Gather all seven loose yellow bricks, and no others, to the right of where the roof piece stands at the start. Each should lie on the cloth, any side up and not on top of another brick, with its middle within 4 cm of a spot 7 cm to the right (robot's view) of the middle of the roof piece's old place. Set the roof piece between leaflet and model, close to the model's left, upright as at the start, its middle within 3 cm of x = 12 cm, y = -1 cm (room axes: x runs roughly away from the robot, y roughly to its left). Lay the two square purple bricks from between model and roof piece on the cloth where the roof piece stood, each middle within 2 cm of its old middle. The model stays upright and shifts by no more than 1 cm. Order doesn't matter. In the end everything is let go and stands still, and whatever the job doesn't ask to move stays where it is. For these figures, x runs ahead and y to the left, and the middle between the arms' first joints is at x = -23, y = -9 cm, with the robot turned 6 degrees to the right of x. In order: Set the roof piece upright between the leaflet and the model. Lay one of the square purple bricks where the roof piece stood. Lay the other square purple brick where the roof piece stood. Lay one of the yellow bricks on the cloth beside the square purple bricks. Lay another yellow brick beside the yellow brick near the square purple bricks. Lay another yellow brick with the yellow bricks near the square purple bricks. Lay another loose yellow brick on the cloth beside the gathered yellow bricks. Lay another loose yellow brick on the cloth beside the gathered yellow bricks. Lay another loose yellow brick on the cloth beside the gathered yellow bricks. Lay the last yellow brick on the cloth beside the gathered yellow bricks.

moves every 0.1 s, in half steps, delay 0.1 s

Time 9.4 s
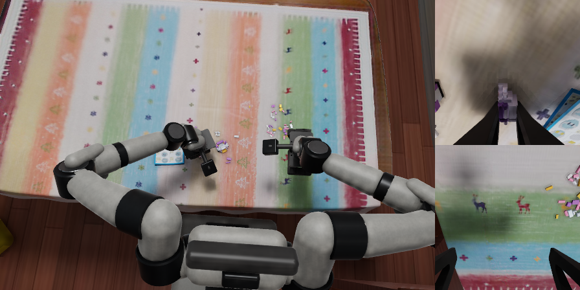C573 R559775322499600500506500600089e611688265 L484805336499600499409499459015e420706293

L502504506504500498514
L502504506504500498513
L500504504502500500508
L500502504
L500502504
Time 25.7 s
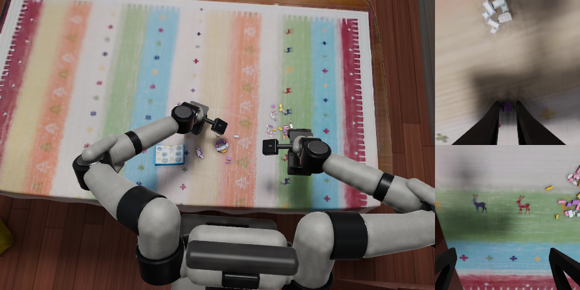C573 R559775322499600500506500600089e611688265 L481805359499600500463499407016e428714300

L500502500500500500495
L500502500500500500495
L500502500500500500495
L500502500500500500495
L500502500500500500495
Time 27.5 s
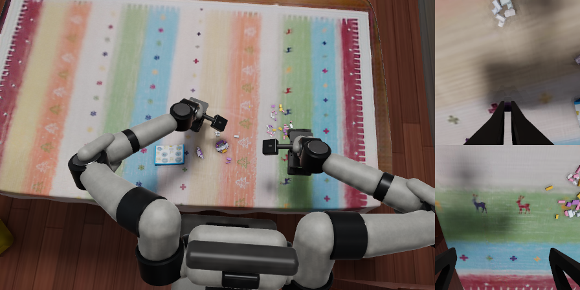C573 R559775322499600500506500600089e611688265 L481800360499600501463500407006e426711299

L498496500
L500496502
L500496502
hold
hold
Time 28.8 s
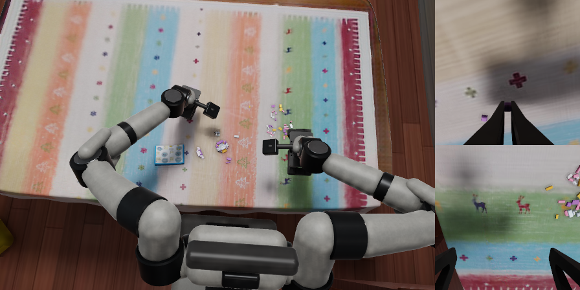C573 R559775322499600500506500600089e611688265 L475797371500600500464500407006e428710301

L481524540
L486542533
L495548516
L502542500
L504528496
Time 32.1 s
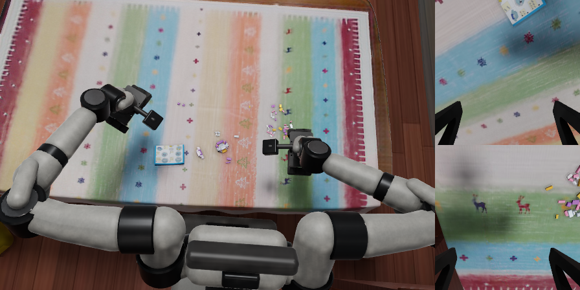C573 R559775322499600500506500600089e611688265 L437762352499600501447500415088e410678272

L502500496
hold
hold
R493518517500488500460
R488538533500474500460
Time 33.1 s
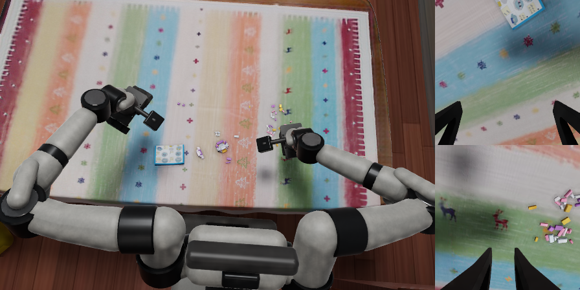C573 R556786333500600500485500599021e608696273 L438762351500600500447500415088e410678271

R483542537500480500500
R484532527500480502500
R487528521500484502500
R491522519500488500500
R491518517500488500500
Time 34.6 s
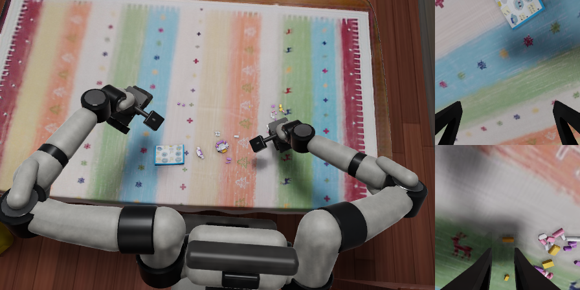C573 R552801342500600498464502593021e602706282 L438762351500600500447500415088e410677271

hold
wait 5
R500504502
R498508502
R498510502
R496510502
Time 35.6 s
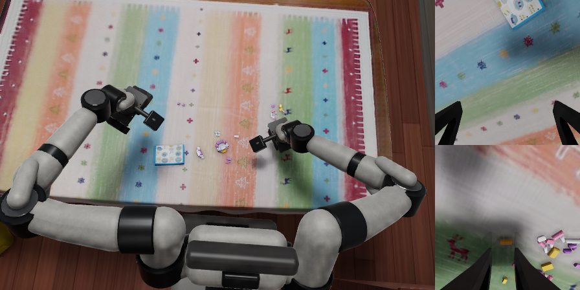C573 R552802342500600499463501593021e602707283 L438762351500600500447500415088e410677271

R496510502
R496508500
R498508500
R502508500
R502506500
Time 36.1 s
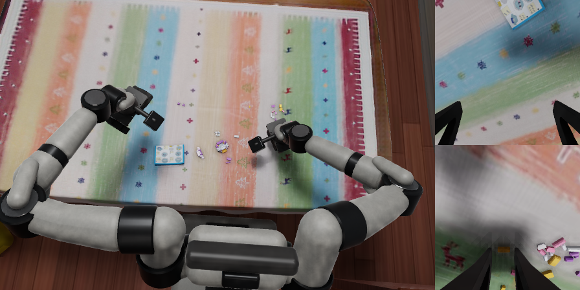C573 R551804342500600499463501593021e601708283 L438762351500600500447500415088e410677271

R500504500
R500504500
R498506500
R500506500
R500504500
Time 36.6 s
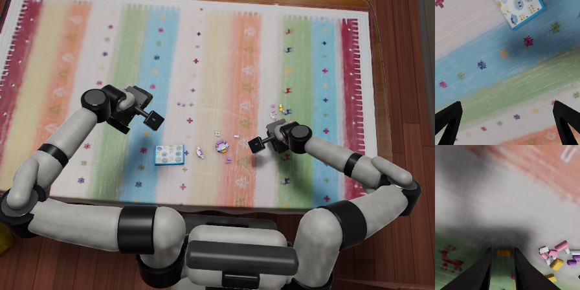C573 R551806342500600499463501593021e601709283 L438762351500600500447500415088e410677271

R500500500
hold
R500498498
R502496498
hold
R500498498
R498500498
R500500498500500500495
R500500498500500500495
R500500498500500500494
R500500498500500500494
R500500498500500500495
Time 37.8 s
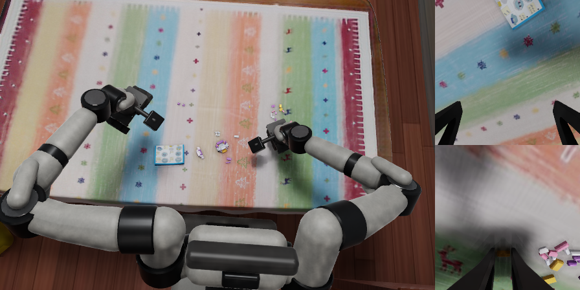C573 R551806343500600499463501593014e601709283 L438762351500600500447500415088e410677271

R500500498500500500495
R500500500500500500495
R500498500500500500495
R500500498500500500495
R500500500500500500507
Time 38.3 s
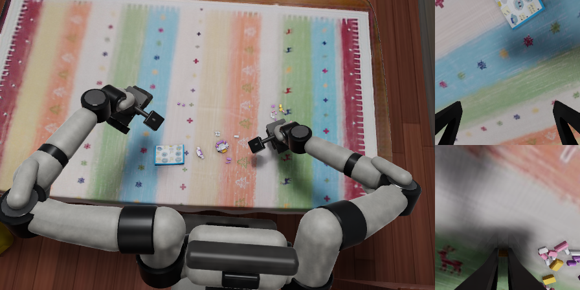C573 R551806343500600499463501593009e601709283 L438762351500600500447500415088e410677271

hold
hold
R504490502
R504480506
R502464504
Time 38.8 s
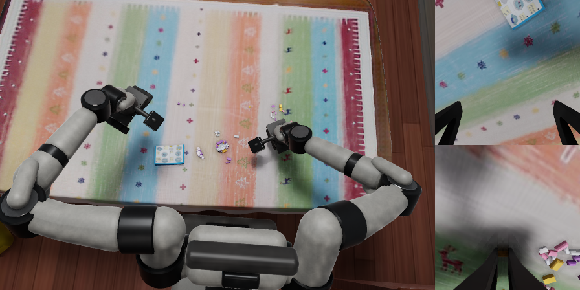C573 R551805343500600499463501593010e601709283 L438762351500600500447500415088e410677271

R500452504
R500466504
R502486504
hold
R502500496
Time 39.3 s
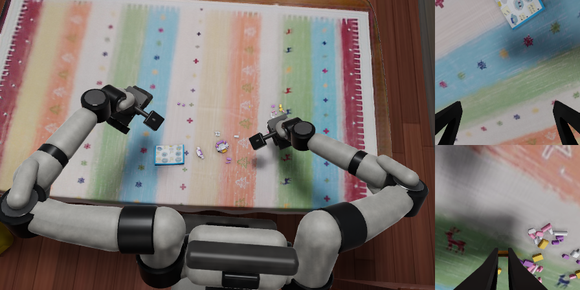C573 R551798344500600500463500593010e602705282 L438762351500600500447500415088e410677271

R500500496
R500500498498500500507
hold
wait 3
R475494516502502502500
R448490532506504504500
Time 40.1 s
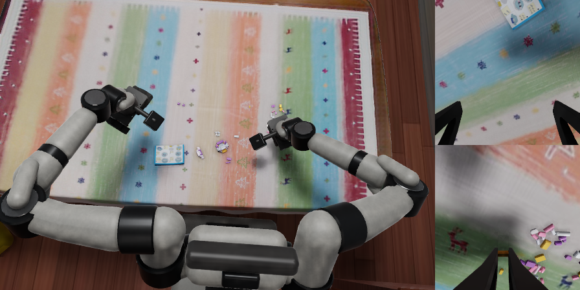C573 R551798344500600499463501593010e602705283 L438762351500600500447500415088e410677271

R444492532506502504500
R444498530504502502500
R446504534504504502500
R437502541506504504500
R456502523
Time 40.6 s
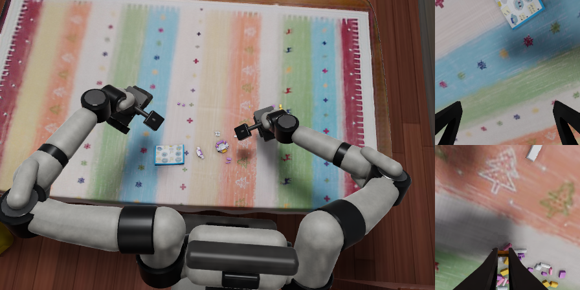C573 R538797352497600503466496594010e596710290 L438762351500600500447500415088e410677271

R458502523504502500500
R452502534506504500500
R435502541506502504500
R454500523
R460502523504502502500
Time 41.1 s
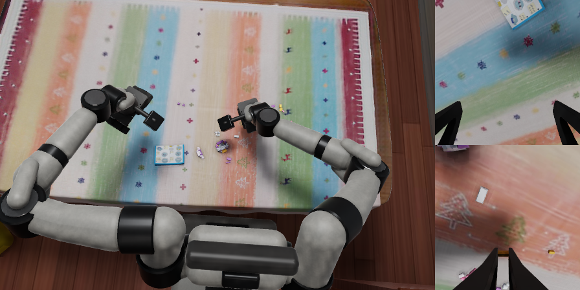C573 R525796359494600507468491594010e587715296 L438762351500600500447500415088e410677271

R452504534506506500500
R433502541506504502500
R449498522
R456500523504502502500
R454504533506504502500
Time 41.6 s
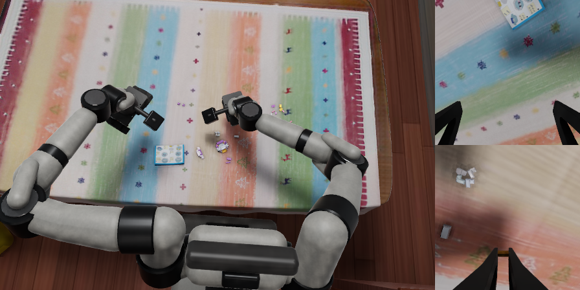C573 R513797366493599511470488595010e577719301 L438762351500600500447500415088e410677271

R435500539506504504500
R449496522
R454498523504502502500
R450502536506504502500
R435502541506504502500
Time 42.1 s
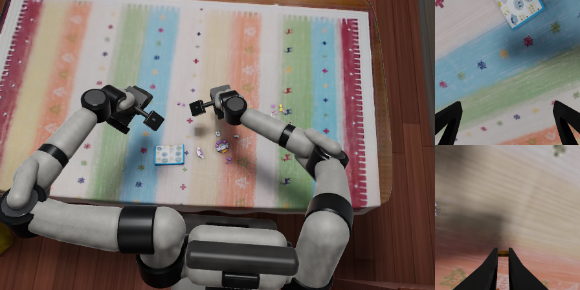C573 R503797373493599514474485595010e566722305 L438762351500600500447500415088e410677271

R447498522506500504500
R447500522506500504500
R446508534506502504500
R442506532506502504500
R438512525508500505500
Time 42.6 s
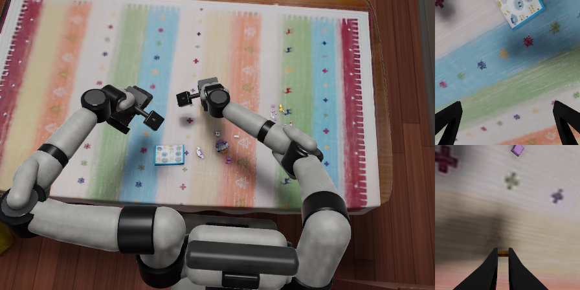C573 R491798381492598518478481596010e551723307 L438762351500600500447500415088e410677271

R444524526510502505500
R467532512506502502500
R480530499
R490516503
R498510502
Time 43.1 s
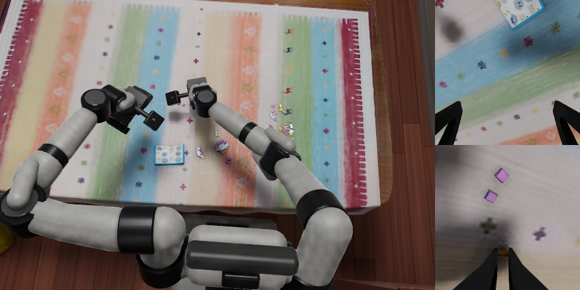C573 R483804385490597522480477595010e539725307 L438762351500600500447500415088e410677271

R498504502502498500514
R498500502502498500506
R498500502
hold
hold
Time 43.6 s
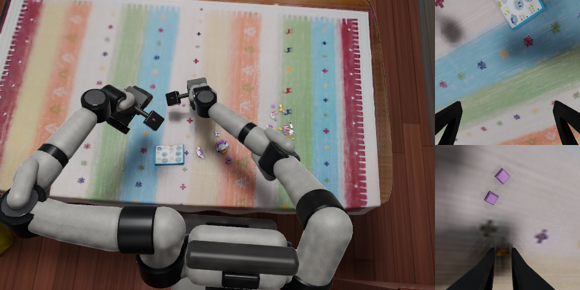C573 R483805385490597522480477595016e539725307 L438762351500600500447500415088e410677271

hold
hold
R500490506
R503478510
R516462505
R526448498
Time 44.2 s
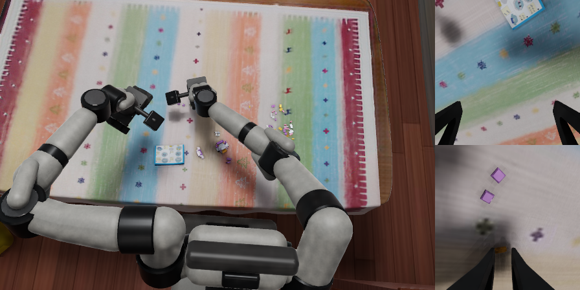C573 R482802386489597523479475595016e539724307 L438762351500600500447500415088e410677271

R530470498
R524496500
R510504497
R504502496
R504502496
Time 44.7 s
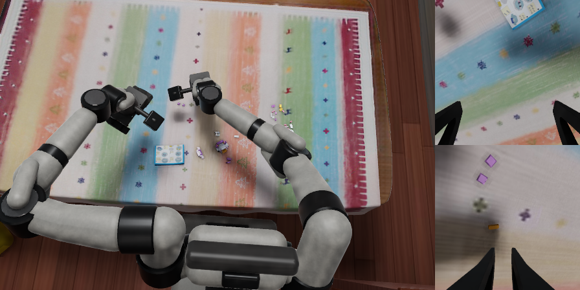C573 R485796386489596524479474594016e545723308 L438762351500600500447500415088e410677271

R504502496
R504502496
R504502498
hold
hold
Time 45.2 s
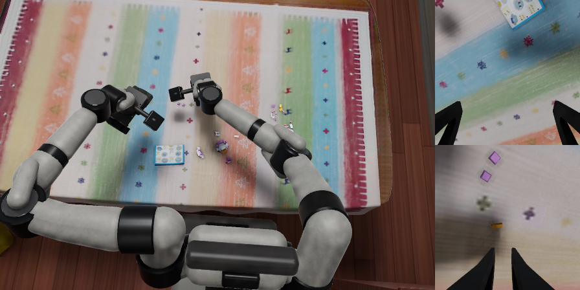C573 R486797386489597523479475595016e546723308 L438762351500600500447500415088e410677271

hold
R525498486498502500500
R554500474494504498500
R561504482496506496500
R567504485496506496500
R564500473496504496500
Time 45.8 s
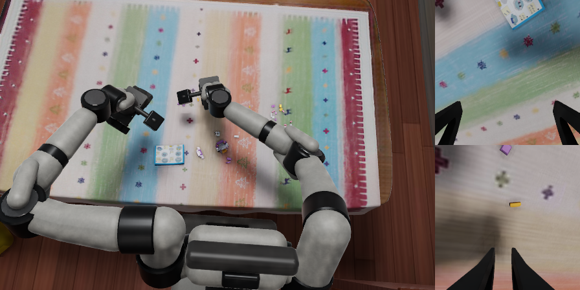C573 R494797381490597520482479596016e555724307 L438762351500600500447500415088e410677271

R570498471496504496500
R555502484498504496500
R555502486498504496500
R556500476496504498500
R568498471494504498500
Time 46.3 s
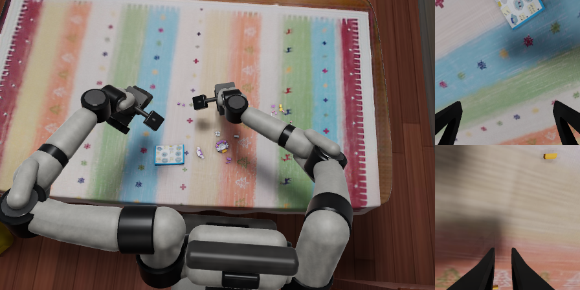C573 R507797375492598517484482597016e568723304 L438762351500600500447500415088e410677271

R557502484496506496500
R555502482498504496500
R552498474496502498500
R568498471496504498500
R557502486498506496500
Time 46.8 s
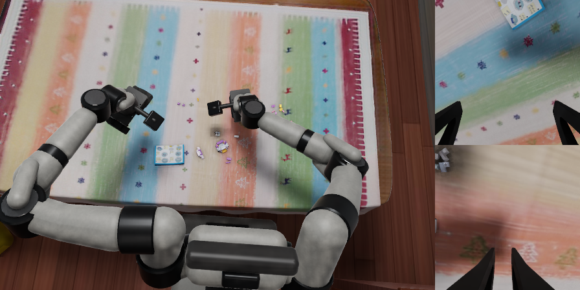C573 R520797368493599513486487598016e579720300 L438762351500600500447500415088e410677271

R553502482498504496500
R552498476496502498500
R570498471496504498500
R555500484
R547500483498502498500
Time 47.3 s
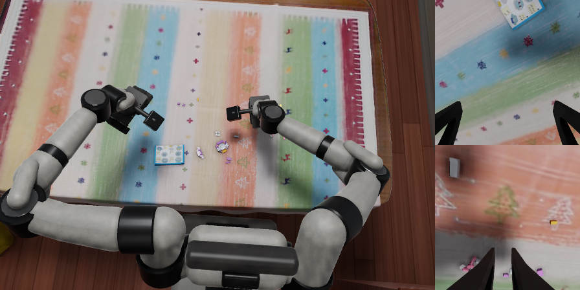C573 R536797362496600508491491599016e590717294 L438762351500600500447500415088e410677271

R548498476496502500500
R568500471496504498500
R553500484
R545498485498502498500
R549498478
